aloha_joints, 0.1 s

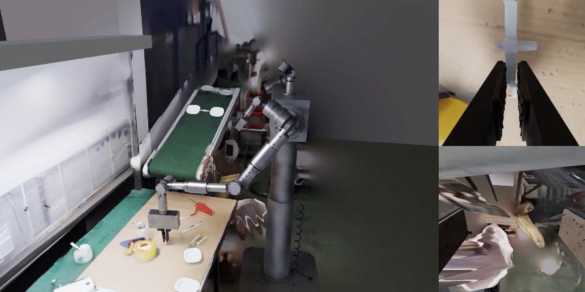R joints 65 -106 -59 -142 30 86 -8, 295 -454 324, 55 -3 -83, -3 -100 2, 78. L joints 50 100 -93 -48 -18 80 75, 545 404 35, 0 -8 -100, -100 -2 0, 8. Camera 88 1769 1053, 13 -93 -34, -99 -13 0
[0.878, 1.747, -1.623, -0.837, -0.320, 1.396, 1.302, 0.10, 1.130, -1.847, -1.035, -2.480, 0.529, 1.501, -0.143, 1.00]

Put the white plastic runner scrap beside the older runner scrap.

[0.855, 1.762, -1.597, -0.815, -0.321, 1.378, 1.174, 0.04, 1.129, -1.845, -1.027, -2.478, 0.537, 1.501, -0.145, 1.00]
